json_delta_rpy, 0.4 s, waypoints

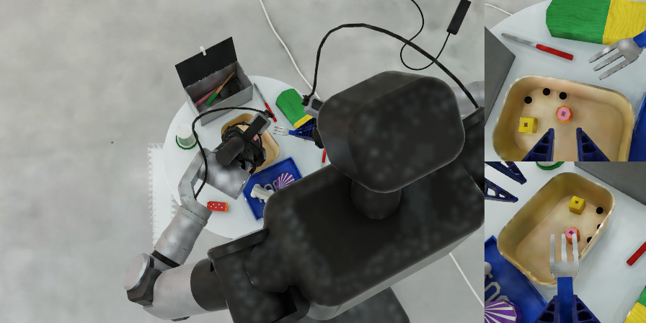R 287 -89 141, 40 63 -67, 73 -66 -18, 12. L 326 23 148, 36 -55 -75, -91 -40 -14, 19. Camera -32 246 1377, 25 -13 -96, -47 -89 0

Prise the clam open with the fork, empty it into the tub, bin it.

{"right": {"position": {"x": -5.8, "y": -5.2, "z": 1.8}, "rotation": {"roll": -0.5, "pitch": -4.6, "yaw": 6.7}, "grip": 0.00}, "left": {"position": {"x": -46.0, "y": -9.5, "z": -21.0}, "rotation": {"roll": -3.0, "pitch": 2.2, "yaw": -0.5}, "grip": 0.19}}
